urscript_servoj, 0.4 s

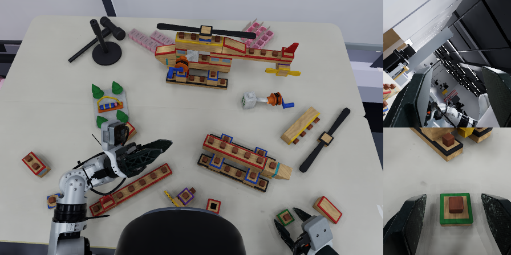R joints 45 -26 -26 -22 21 3 50, 133 -237 26, 75 43 -51, 49 -87 -3, 55. L joints -17 31 6 -6 -90 58 -49, 238 54 219, 17 -86 47, -61 28 74, 49. Camera 63 -5 700, 42 1 -91, 1 -100 0
servoj([0.7873, -0.4509, -0.4579, -0.3764, 0.3747, 0.0463, 0.8780]) # right
rq_move(85) # right
servoj([-0.3018, 0.5467, 0.1043, -0.1132, -1.5696, 1.0166, -0.8625]) # left
rq_move(102) # left

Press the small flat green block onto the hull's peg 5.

servoj([0.7499, -0.4383, -0.4249, -0.3224, 0.3329, 0.0126, 0.8684]) # right
rq_move(82) # right
rq_move(101) # left
